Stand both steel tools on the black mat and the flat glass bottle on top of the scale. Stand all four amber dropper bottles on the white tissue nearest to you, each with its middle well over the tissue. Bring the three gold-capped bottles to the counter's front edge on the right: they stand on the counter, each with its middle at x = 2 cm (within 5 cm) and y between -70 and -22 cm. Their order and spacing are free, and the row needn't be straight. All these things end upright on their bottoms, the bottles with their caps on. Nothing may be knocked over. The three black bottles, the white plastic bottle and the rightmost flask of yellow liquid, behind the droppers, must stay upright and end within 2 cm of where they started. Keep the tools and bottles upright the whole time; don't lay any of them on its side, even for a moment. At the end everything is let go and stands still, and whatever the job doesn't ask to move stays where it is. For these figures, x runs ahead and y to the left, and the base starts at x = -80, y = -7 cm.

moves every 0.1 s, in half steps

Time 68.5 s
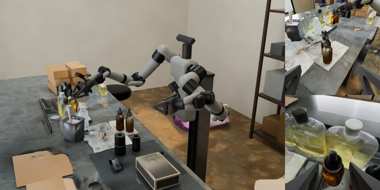C520 R398668689437544436429501570047e494664768 L522646607417523550552500586088e609674647

R481508477
R488504482
R493498491499498502467
R498494495499498502467
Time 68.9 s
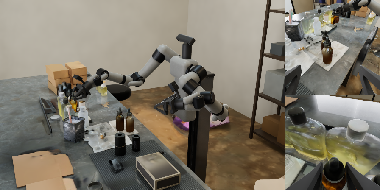C520 R396670686438543435428501570031e494663766 L522646607417523550552500586088e609674647

R498492499501500503480
R498492499501500503488
R497494501502500501488
R497494501502500501488
R497482501
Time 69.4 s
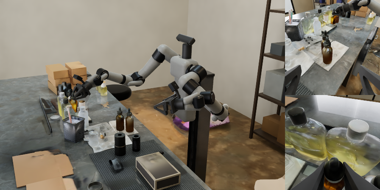C520 R396670686438544435428501570027e493662765 L522646607417523550552500586088e609674647

R498476499
R498464499
R498456499
R499464497
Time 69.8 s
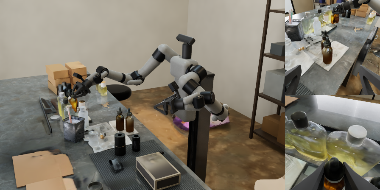C520 R396666686438545436428500569027e493660765 L522646607417523550552500586088e609674647

R498476499
R500488500
R500490500
R500490500
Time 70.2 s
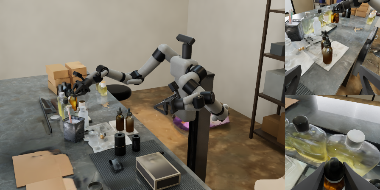C520 R396665686438544436428500569027e492660765 L522646607417523550552500586088e609674647

R500492500
R500492500
R500496500
hold
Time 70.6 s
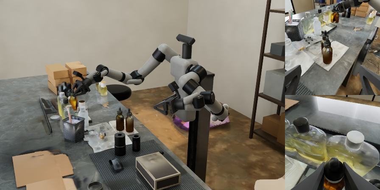C520 R396664686438544435428500569027e492660765 L522646607417523550552500586088e609674647

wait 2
R513480494
R525464491499498502490
R559450472497490501490
R586456463500482500490
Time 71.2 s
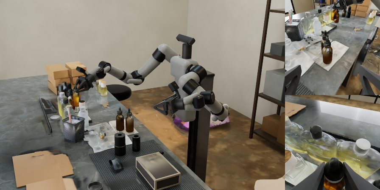C520 R404655682440542432425501566027e493661765 L522646607417523550552500586088e609674647

R613478450500474500490
R625500442503470499490
R625524440503470497490
R622526439503470499490
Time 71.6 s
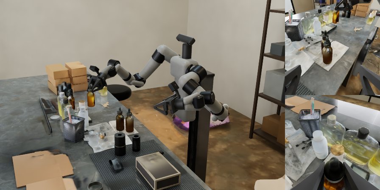C520 R429653670456542421413501549027e495666766 L522646607417523550552500586088e609674647

R618524431503472499490
R617524424503472499490
R616520420501474498490
R622514417498472499490
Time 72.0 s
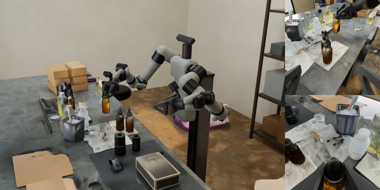C520 R452657655472544414405500531027e498669763 L522646607417523550552500586088e609674647

R621512424497474501490
R618516431499476502490
R594528447500482500490
R570536461500486500490
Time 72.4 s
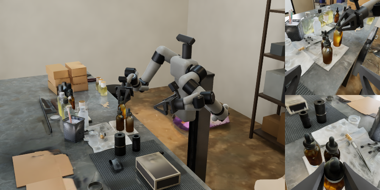C520 R475661643487543411401501515027e501671758 L522646607417523550552500586088e609674647

R531544482
R507546494
R498540499
R497534501
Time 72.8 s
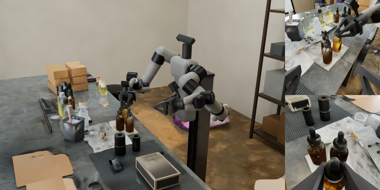C520 R477667641487542410401500514027e502673758 L522646607417523550552500586088e609674647

R502522501
R502512501
R502508501
R502508501
R502508501
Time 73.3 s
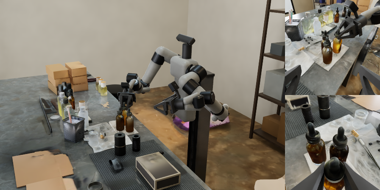C520 R477668641487543410401500514027e502674759 L522646607417523550552500586088e609674647

R502506501
R500504500
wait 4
R500502500
R500506500
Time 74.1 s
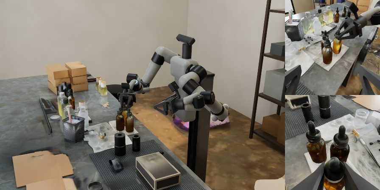C520 R477669641487543410401500514027e502674759 L522646607417523550552500586088e609674647

R500506500500500500521
R499502502500500500521
R499502502500500500517
R499504502
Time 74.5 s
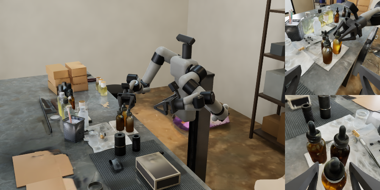C520 R477669641487542410401500514047e503674759 L522646607417523550552500586088e609674647

R499504504
hold
hold
R503492519
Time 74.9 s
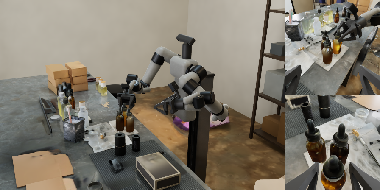C520 R477669641487542410401500514047e503674760 L522646607417523550552500586088e609674647

R507484537
R493482560501506498500
R472482575501512498500
R436484573500522500500
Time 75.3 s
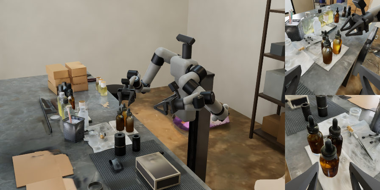C520 R475665653484542411402500518047e503676766 L522646607417523550552500586088e609674647

R411488566500528500500
R387490560500532500500
R384488559500532500500
R381488564500534500500
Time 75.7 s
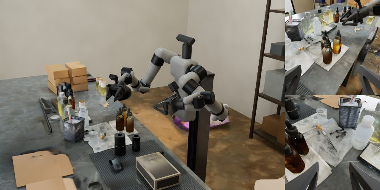C520 R453663665464541416408500539047e503677770 L522646607417523550552500586088e609674647

R385488572500534500500e499502497
R389488578500534500500e502504494
R391494579499534497500
R397492579499536497500
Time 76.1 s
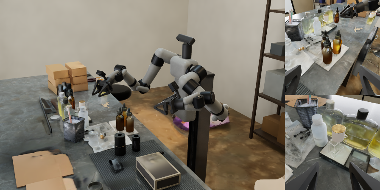C520 R430661681445541427420500560047e502677770 L522646607417523550552500586088e609674647

R395488585501540498500
R397484586501538498500
R397480586500536500500
R410474580499530502500e485480483
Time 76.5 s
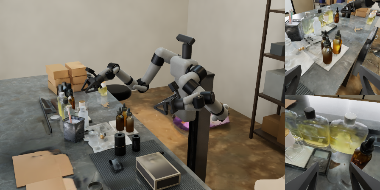C520 R410661699429543444438500578047e501675768 L522646607417523550552500586088e609674647

R422476570499522502500e486478486
R450478544498510499500
R466482531
R484484513
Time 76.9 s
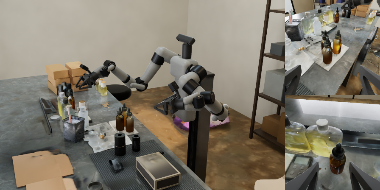C520 R401659707426543449443501582047e499672767 L522646607417523550552500586088e609674647

R490490509
R497492501
R497492501
R497490501
R497492501
R497492501
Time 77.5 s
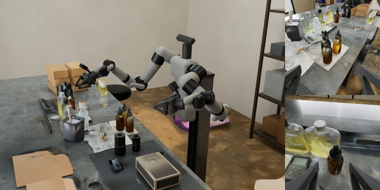C520 R400658707426543449444501583047e498672768 L522646607417523550552500586088e609674647

R497496501
hold
hold
hold
R483514489
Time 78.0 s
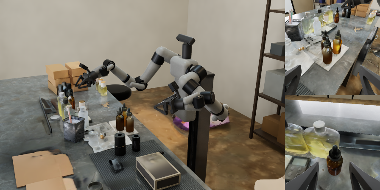C520 R399658707425543449444501583047e498671768 L522646607417523550552500586088e609674647

R464530477
R453548468
R452550459
R467532465
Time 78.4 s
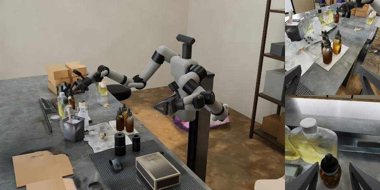C520 R389668704425543450445501583047e496668765 L522646607417523550552500586088e609674647

R480516475
R494500483501500503467
R500498489502500501467
R503500493502500501480
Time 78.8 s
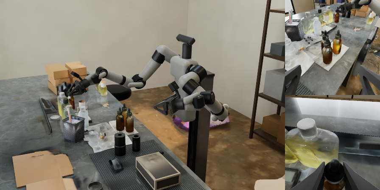C520 R387669702425543449445501583028e495666763 L522646607417523550552500586088e609674647

R502498494502500501488
R502498494502500501488
R502498494502500501488
R502490494
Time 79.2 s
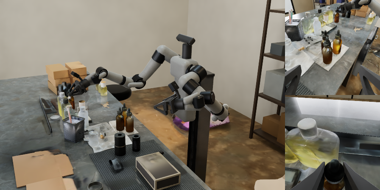C520 R388669701425543450445501583028e495666763 L522646607417523550552500586088e609674647

R501480496
R501468498
R499458497
R499464497
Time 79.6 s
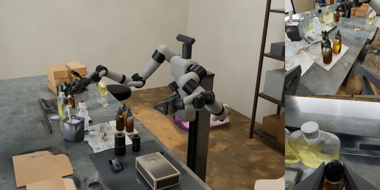C520 R388666701426545450444500583028e494664762 L522646607417523550552500586088e609674647

R498476499
R499488502
R499492502
R499492502
R499492502
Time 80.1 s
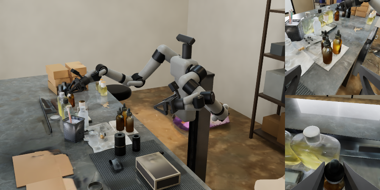C520 R388664701425544450444500583028e494664762 L522646607417523550552500586088e609674647

R499492502
R500496500
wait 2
R517486485500492500490
R533472472500484500490
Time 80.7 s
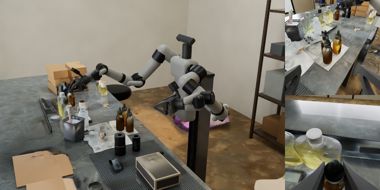C520 R390662699426543448442501582028e494664763 L522646607417523550552500586088e609674647

R560462453499466502490
R578466441502452501490
R593472434502444501490
R600480433504444501490
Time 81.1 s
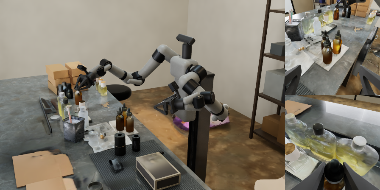C520 R406655686448542426419502558028e493662769 L522646607417523550552500586088e609674647

R610490426504444501490
R615498423502444501490
R618508422502446501490
R617516424502450501490
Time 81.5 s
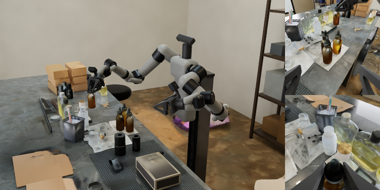C520 R429655670479543412403501524027e493661773 L522646607417523550552500586088e609674647

R618518422500452500490
R618516422500452500490
R616518426500452500490
R614516425499452502490
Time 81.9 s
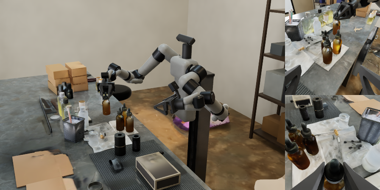C520 R453659655510542410401501490027e493660770 L522646607417523550552500586088e609674647

R589528441501462503490
R568538454502470501490
R533544477502484501490
R510542491
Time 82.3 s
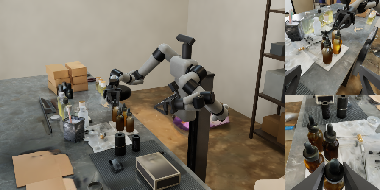C520 R465665647525542413404500473027e493660766 L522646607417523550552500586088e609674647

R500534500
R502530501
R502522501
R499514502
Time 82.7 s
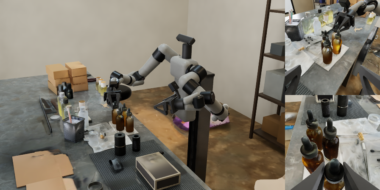C520 R465668647525542413404500473027e494661767 L522646607417523550552500586088e609674647

R499510502
R499510502
R499510502
R502508501
R502506501
R502506501
R501506503
R502504501
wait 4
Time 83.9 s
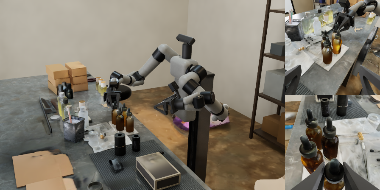C520 R465668647524542413404500473027e494661767 L522646607417523550552500586088e609674647

R502502501501500498521
R500502500501500498521
R500502500500500500517
R493492501
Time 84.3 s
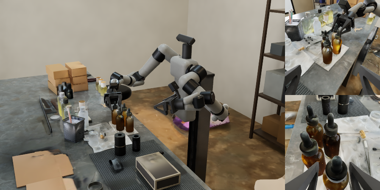C520 R466670647525543413404501472047e494662767 L522646607417523550552500586088e609674647

R496490500
R496492500
R498492499
R494478515
R489464528
R483444543
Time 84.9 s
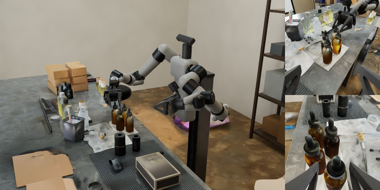C520 R464666650525542413404500473047e493660769 L522646607417523550552500586088e609674647

R482432549
R489424539500500500530
R493432527500500500530
R500448522501498498531
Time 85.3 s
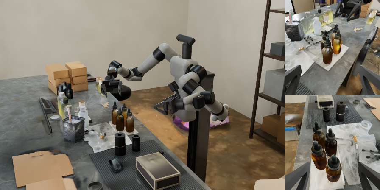C520 R462653657525542413404501473078e491656773 L522646607417523550552500586088e609674647

R496454520500498500516
R495472513502500501509
R500488504
R504498501
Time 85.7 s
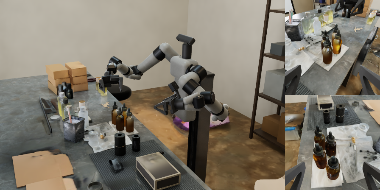C520 R461648659524542413404500473089e490653773 L522646607417523550552500586088e609674647

hold
hold
R504498501
hold
hold
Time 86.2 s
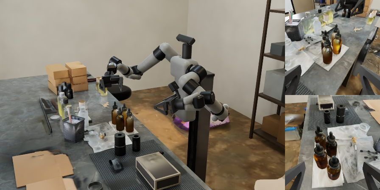C520 R462648659525542413404501473089e490653774 L522646607417523550552500586088e609674647

hold
hold
hold
hold
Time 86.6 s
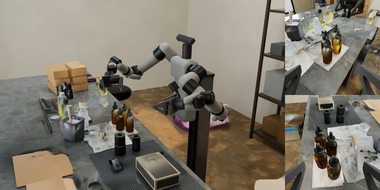C520 R462648659525542413404501473089e490653774 L522646607417523550552500586088e609674647

hold
hold
hold
hold
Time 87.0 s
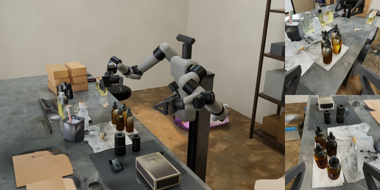C520 R462648659525542413404501473089e490653774 L522646607417523550552500586088e609674647

hold
hold
hold
hold
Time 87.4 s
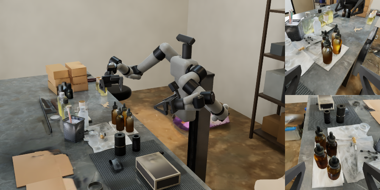C520 R462648659525542413404501473089e490653774 L522646607417523550552500586088e609674647

done
